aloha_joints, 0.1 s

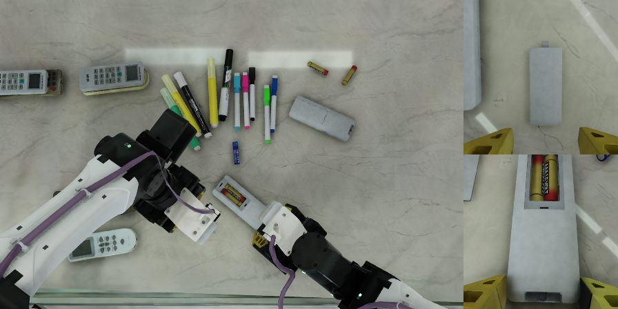R joints 56 84 13 30 4 4, 186 -59 14, 48 57 -66, 77 -64 0, 44. L joints -34 101 63 -52 20 94, 214 91 44, -22 -27 -94, -78 62 0, 40. Camera 151 -1 847, 20 1 -98, 0 -100 -1
[-0.598, 1.771, 1.098, -0.910, 0.344, 1.646, 0.43, 0.973, 1.462, 0.219, 0.520, 0.068, 0.066, 0.48]

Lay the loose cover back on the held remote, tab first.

[-0.616, 1.778, 1.091, -0.896, 0.308, 1.628, 0.43, 0.973, 1.462, 0.219, 0.520, 0.068, 0.066, 0.36]
